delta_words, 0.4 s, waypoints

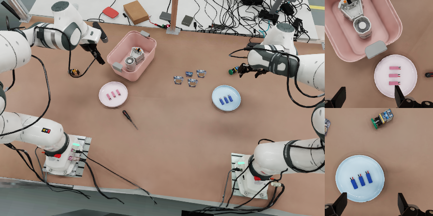R 497 903 602, 0 100 0, 100 0 -3, 85. L -331 854 680, 14 99 9, 54 0 -84, 82. Camera 1122, 1 91 41, 100 -2 0

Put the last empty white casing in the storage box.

R right 0 open 1 L right 1 up 2 near 3 tipaway 0 open 1
